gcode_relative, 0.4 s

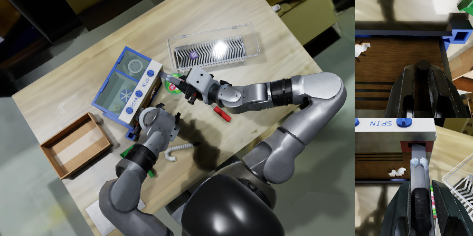R 280 -178 149, 85 19 -49, 22 -97 0, 21. L 304 -36 93, 43 9 -90, -22 98 -1, 12. Camera 149 -13 835, 10 -12 -99, -76 -65 0

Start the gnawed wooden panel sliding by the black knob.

T1 G91 G1 X0.0 Y0.0 Z0.0 A0.0 B0.0 C0.0 S0.0
T2 G91 G1 X-1.3 Y4.3 Z0.2 A-0.4 B0.0 C-0.1 S8.1
